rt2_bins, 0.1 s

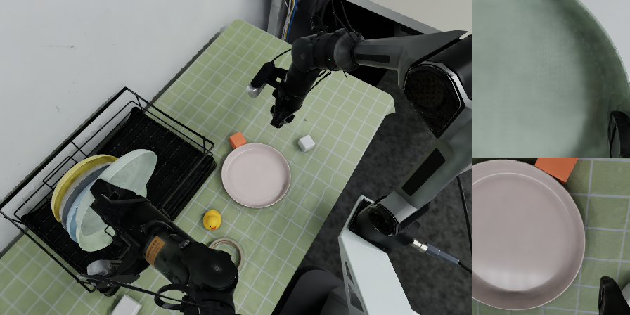R 295 -404 140, 9 10 -99, 5 -99 -10, 22. L 420 -27 333, 98 -10 -18, 19 17 97, 3. Camera 179 -13 773, 21 -35 -91, -84 -55 2

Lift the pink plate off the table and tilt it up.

0 127 128 125 133 130 125 196 129 130 126 134 127 129 255
